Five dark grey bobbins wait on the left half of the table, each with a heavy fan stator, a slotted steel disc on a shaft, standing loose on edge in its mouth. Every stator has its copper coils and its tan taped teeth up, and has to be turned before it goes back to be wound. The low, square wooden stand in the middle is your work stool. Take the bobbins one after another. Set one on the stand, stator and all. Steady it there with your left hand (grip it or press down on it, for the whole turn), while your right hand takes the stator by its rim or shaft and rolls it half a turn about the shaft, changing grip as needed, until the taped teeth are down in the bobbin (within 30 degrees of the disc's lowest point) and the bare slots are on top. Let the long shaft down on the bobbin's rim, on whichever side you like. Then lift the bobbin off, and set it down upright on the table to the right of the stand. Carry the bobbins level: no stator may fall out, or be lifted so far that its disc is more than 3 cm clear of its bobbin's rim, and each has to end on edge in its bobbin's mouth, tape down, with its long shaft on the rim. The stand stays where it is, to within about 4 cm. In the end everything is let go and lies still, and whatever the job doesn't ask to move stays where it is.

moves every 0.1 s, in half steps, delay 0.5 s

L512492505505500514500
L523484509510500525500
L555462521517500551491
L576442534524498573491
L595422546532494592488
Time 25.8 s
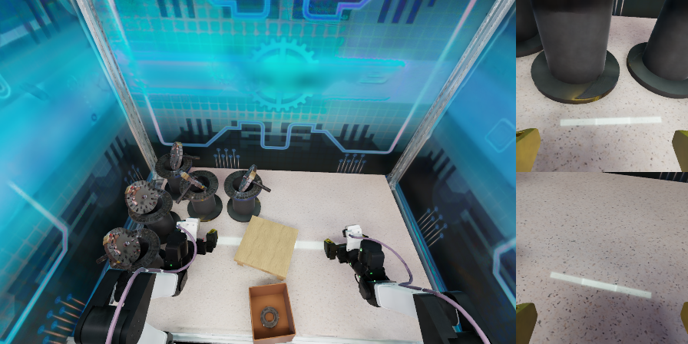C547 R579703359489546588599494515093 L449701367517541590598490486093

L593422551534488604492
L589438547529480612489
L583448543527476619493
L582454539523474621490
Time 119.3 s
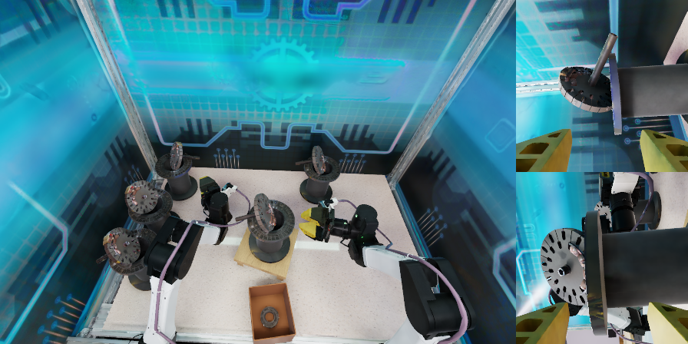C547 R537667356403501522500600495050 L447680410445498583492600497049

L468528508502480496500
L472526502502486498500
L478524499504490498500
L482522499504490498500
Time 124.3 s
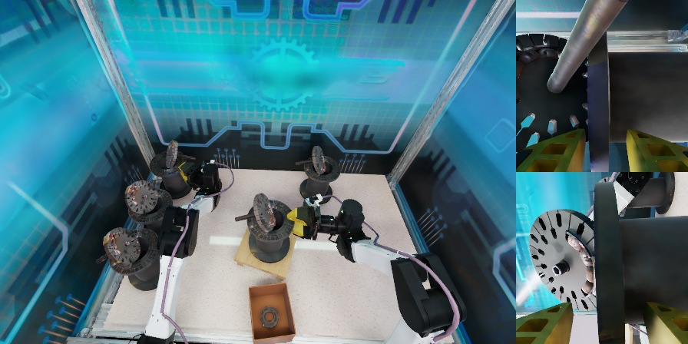C547 R525665354401501511500600497045 L421684429416500554499600499029

L496490498
L496492498
L498492498
L498492498
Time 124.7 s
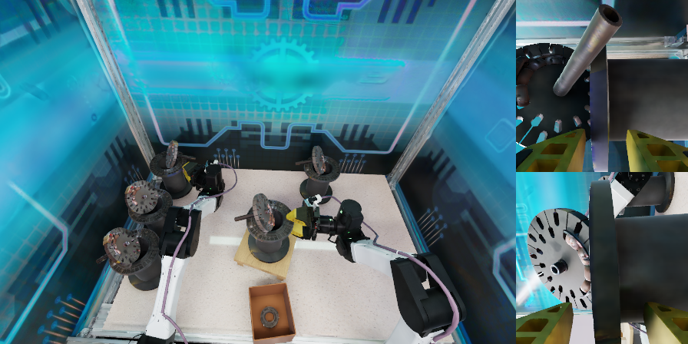C547 R525665353401501510501600497045 L424684429417500555499600498029

L500492498
L500492500
L500492500
L500492500
L500492500
L500492500
L500494500
L500494500
L498492500502500500510
L498490500500500500510
L496490500502500500511
L494490500502500500506
L488492501
L480494503
L474494504
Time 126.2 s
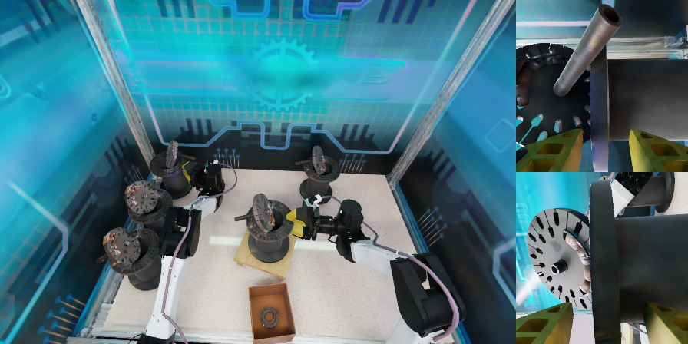C547 R525665353401501510501600497045 L424684429417500555499600498036

L470494506
L470494506500500500495
L474494506500500500495
L480494507500500500494
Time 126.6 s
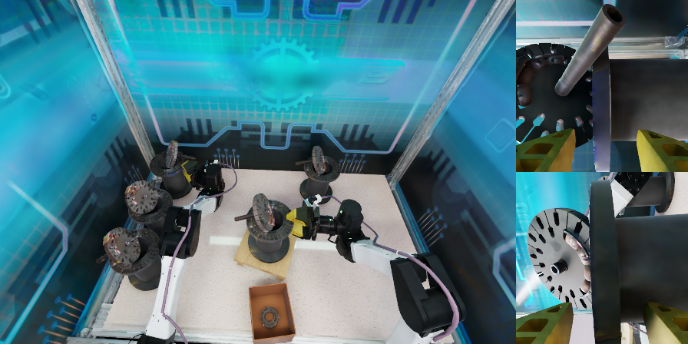C547 R525665353401501510501600497045 L424684429417500555499600498043

L482494507
L486492507
L486492507
L488492507
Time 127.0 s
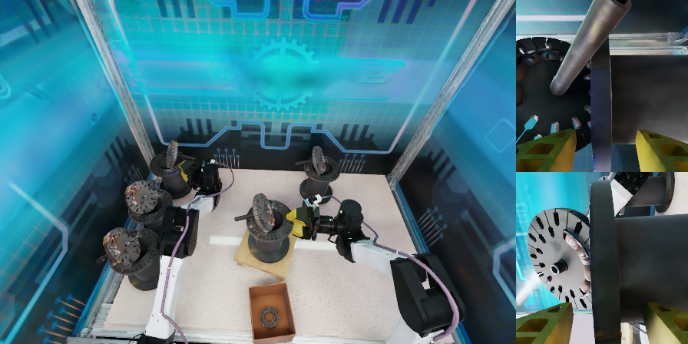C547 R525665353401501510501600497045 L421684429416500554499600498041

L490492507
L492492506
L492492506
L492492506
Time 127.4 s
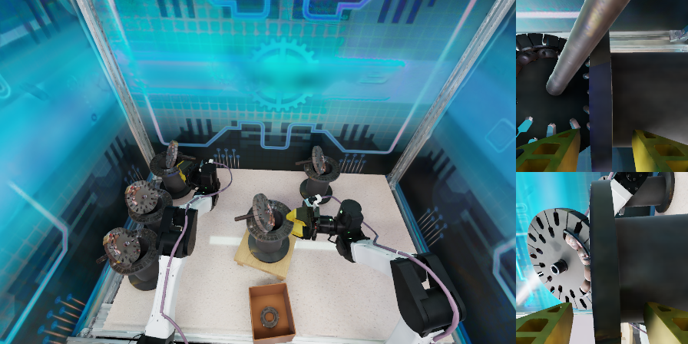C547 R525665353401501510501600497045 L419684429416500554499600498037

L494494504
L496498502
hold
hold
hold
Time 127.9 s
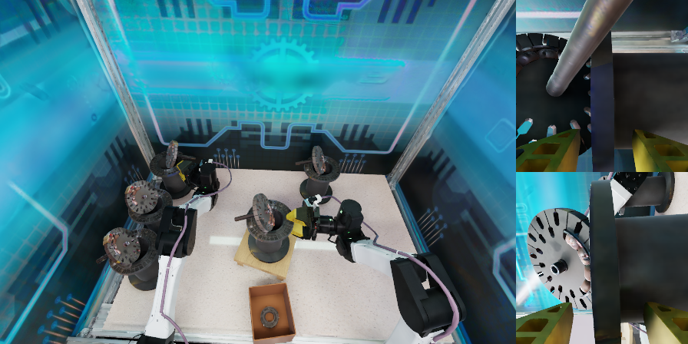C547 R525665353401501510501600497045 L418683430416500554499600499037

R500500500500500500476 L500500500500500500484
R500498500500500500476 L500500500500500500484
R500496500502500502467 L500498500502500500471
R500496500502500502479 L500498500502500500478
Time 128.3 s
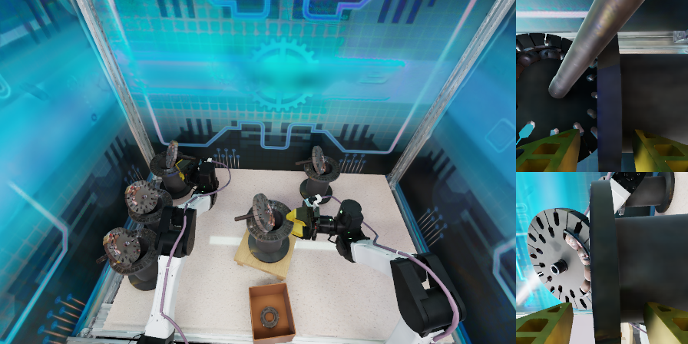C547 R525665353401501510501600497045 L418683430416500554499600499037

R500496500500500502488 L498496498502500500488
R502498500496500500489 L498498498500498500488
R502498500496500500489 L498498498500498500488
hold
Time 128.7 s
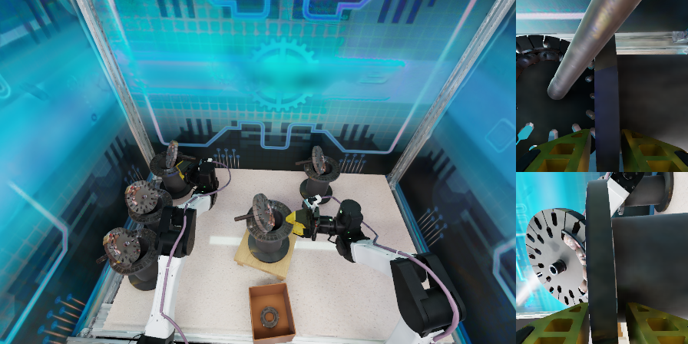C547 R524665353401501510501600497018 L418683430416501555499600498017

hold
R502496500 L500496498
R502496500 L500496498
R502490500 L500490500
R502484500 L500484500
R502474500 L500474500
R502464500 L500466500
R502456500 L500456500
R502446500 L500446498
R502444498 L500444496
R502442496 L502442496
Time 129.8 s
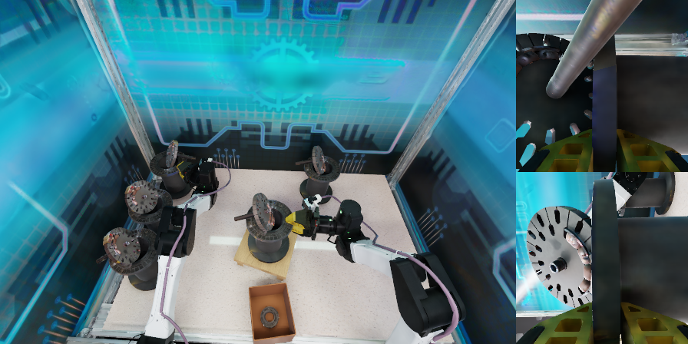C547 R524665353401501511501600500013 L418683430417501555500600499013

R504444494 L502444494
R504446492 L502446494506496500490
R504446492 L502446494508496500490
R504448492504498504490 L500446494508496500490
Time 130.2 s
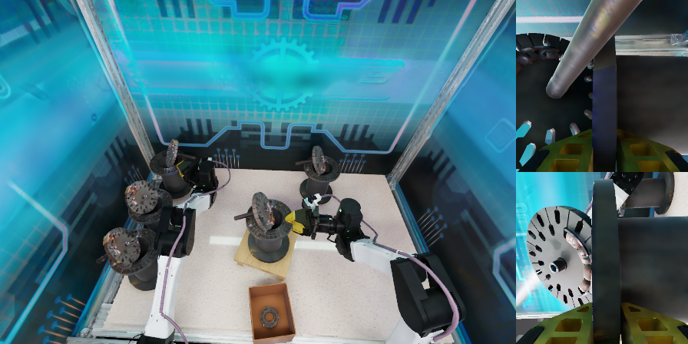C547 R524664354401502511501600498013 L418682431417502556500600497013

R504448492504498504490 L502448492510496499490
R506448492504498504490 L502448492510496499490
R504448492506498504490 L502450492510496499490
R504452492510496503490 L500452494512496499490
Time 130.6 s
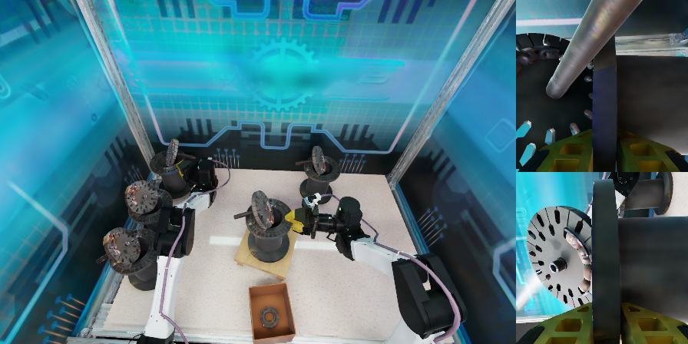C547 R524664355401502512502600495013 L418682431417503556500600495013

R504456494514496503490 L500454494514496499490
R502460496520496505490 L500456494516496499490
R502464494522496505490 L500458494516496499490
R500464494524496505490 L498458496516496499490
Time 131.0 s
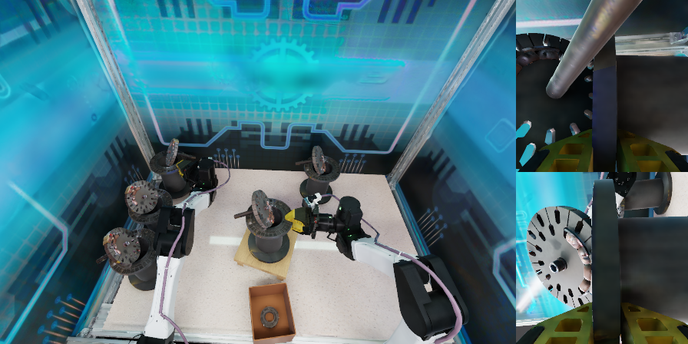C547 R524663354401503512502600492013 L418681431417504556500600493013

R500466494524496505490 L498460496518498497490
R500466494524496505490 L498460498518498497490
R500468496524496505490 L500462500520500495490
R500468498526498502490 L500462502520500495490
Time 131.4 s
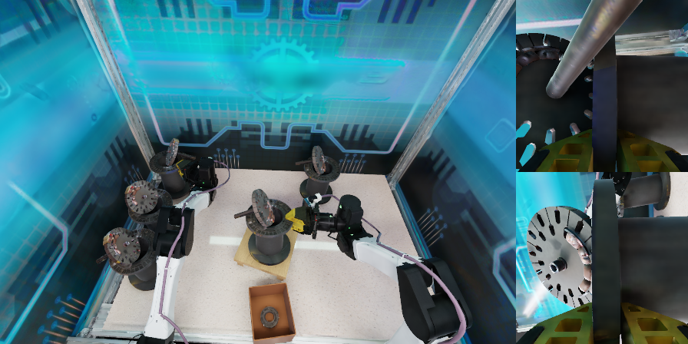C547 R524662354401504512502599486013 L418681431417504556499600490013

R500468502526500502490 L502464502520502495490
R500470506526502502490 L502464504520504495490
R500470506524504503490 L502464504520504495490
R500472506522504503490 L502466504518504495490
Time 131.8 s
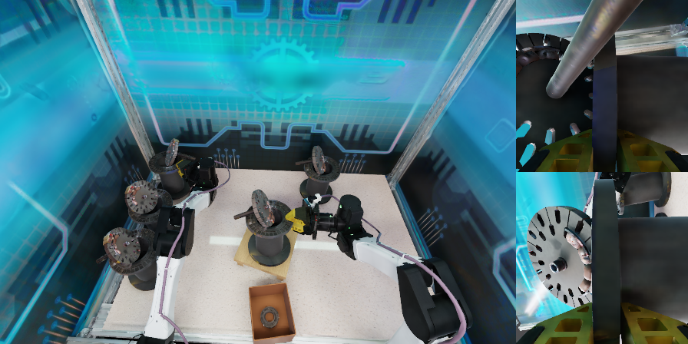C547 R524662353401504511502599485013 L418681430416504554497599488013

R500476506518504503490 L502470504518504495490
R500482506514504503490 L502478506516502497490
R500490506508504502490 L502488506512502497490
R500498506 L502496506508502498490
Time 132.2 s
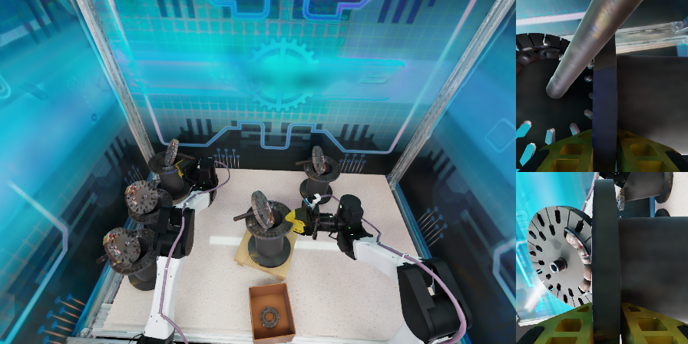C547 R524662353400503509502599486013 L418680430416504554497599489013

R500500506 L502498506506502500490
R500500506 L502498506
R500500506 L502498506
R500500506 L502498506
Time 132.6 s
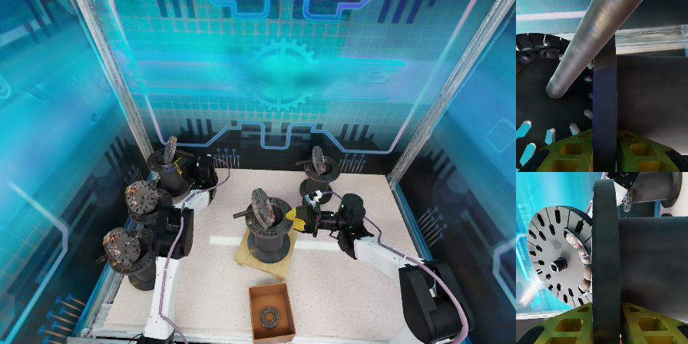C547 R524658353400502509501600494013 L418677430416502554499600494013

R500500506 L502498504
R500500504 L502502504
L502504502
L500504502
L500504502
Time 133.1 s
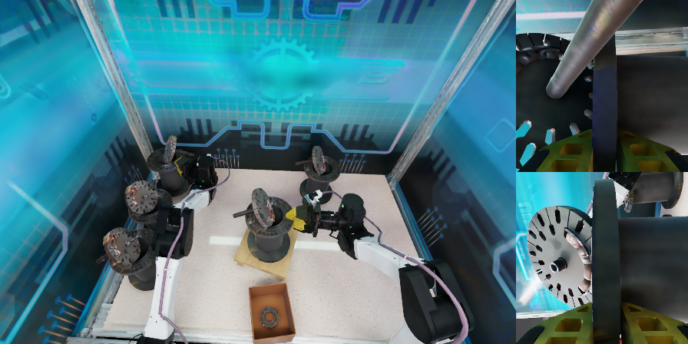C547 R524658353400501509501600495013 L418676430416502554499600495013

L500504502
L500504502
R518498503502504500490 L512494495
R535496508502508500490 L521484487504502498490
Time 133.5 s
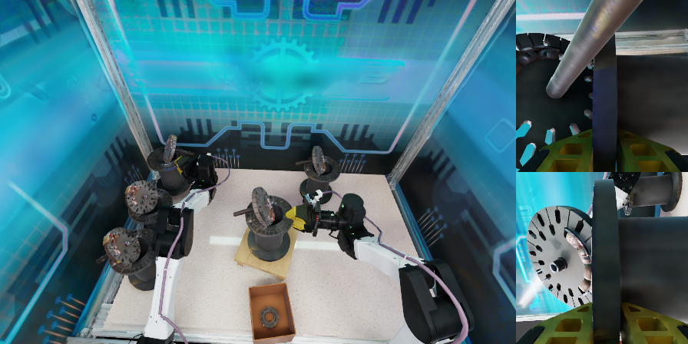C547 R524658354401502511501600495013 L418675430416502554499600496013

R565494516502516500490 L542474469506504498490
R592492523500524500490 L561466452504506498490
R620498525500532500490 L588456429506510498490
R632510524496534500490 L607440412510512497490
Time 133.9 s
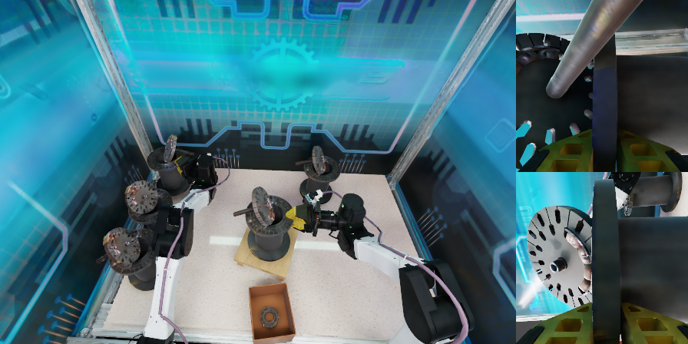C547 R524658354401502511501600495013 L418675430416502555499600495013

R636528522492536500490 L612424397516512495490
R634538522490534501490 L606418390520510495490
R634544522490534501490 L593422384520508493490
R633542520492534502490 L581436381518504493490
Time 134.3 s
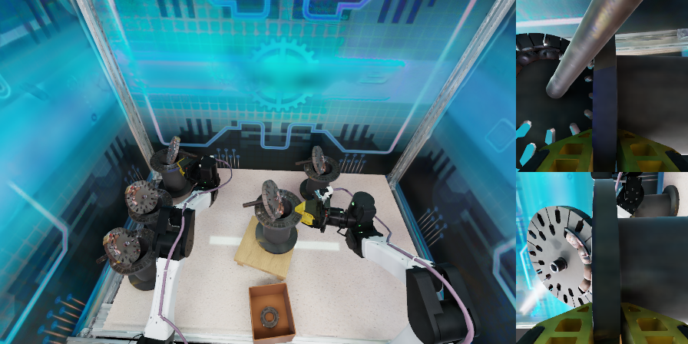C547 R534655358402500521500600498013 L422677428418503557498600491013

R633546520494532502490 L575454379512504493490
R631556520494530502490 L573472379508506496490
R632570524492528502490 L571486382504508498490
R632586528488526505490 L573494383502510498490
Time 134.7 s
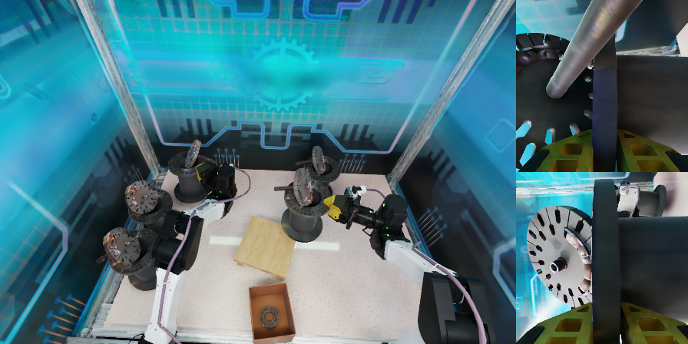C547 R557654364410500543500600499013 L444671416427503569496599491013

R628600534486524507490 L579500385498514500490
R626598537486524507490 L583502385496518500490
R612584535492520504490 L581508385496520502490
R600570530496516502490 L577514387496520502490
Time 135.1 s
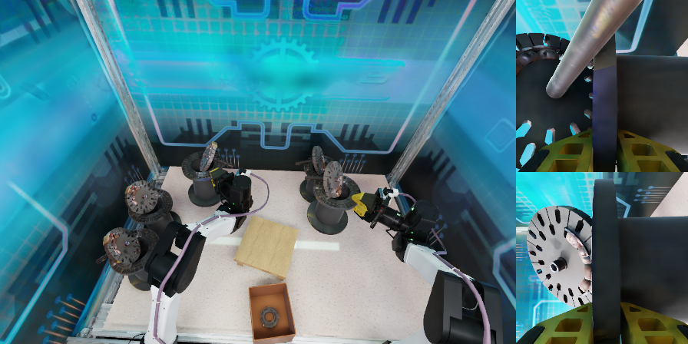C547 R580654368421499561501600502013 L461661401434500576498600498013

R580560525500512500490 L574526391494520504490
R565560520500508500490 L572534396492520506490
R547560515 L568540402491520511490
R533560512496502502490 L565544408491518511490
